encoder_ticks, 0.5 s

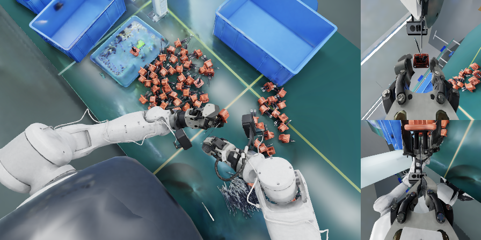R joints -6 -44 12 -109 57 40 43, 343 21 323, -9 77 -63, 1 -63 -78, 1. L joints 81 -72 -62 -87 123 25 43, 431 50 300, 55 -64 53, -1 -64 -77, 42. Camera 203 -10 1034, 17 19 -97, 74 -68 0
1979,1546,2186,804,2702,2504,2538,1,2968,1225,1339,1054,3448,2333,2539,42

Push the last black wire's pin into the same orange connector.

1992,1509,2169,855,2680,2488,2571,0,2968,1225,1339,1054,3448,2333,2538,0
